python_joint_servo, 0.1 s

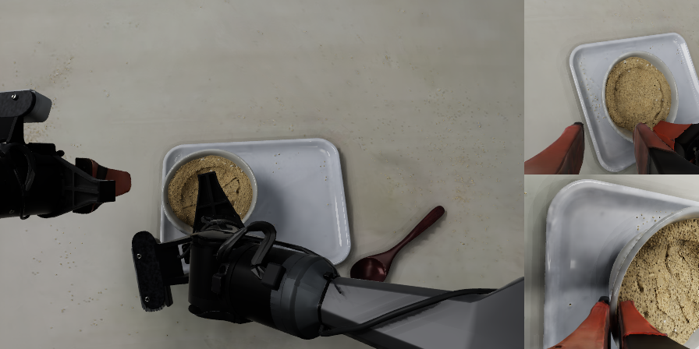R joints 64 114 -73 -31 41 -15, 253 56 53, 43 9 -90, 88 16 44, 6. L joints -2 81 -43 -51 45 45, 294 176 146, 37 -53 -76, -31 -84 44, 31. Camera 64 9 642, 42 -2 -91, -4 -100 0
right.servo_j([1.118, 1.990, -1.280, -0.533, 0.720, -0.261])
right.gripper.move(0.006)
left.servo_j([-0.040, 1.407, -0.754, -0.894, 0.786, 0.785])
left.gripper.move(0.031)

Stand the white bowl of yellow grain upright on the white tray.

right.servo_j([1.119, 1.994, -1.281, -0.532, 0.738, -0.260])
right.gripper.move(0.001)
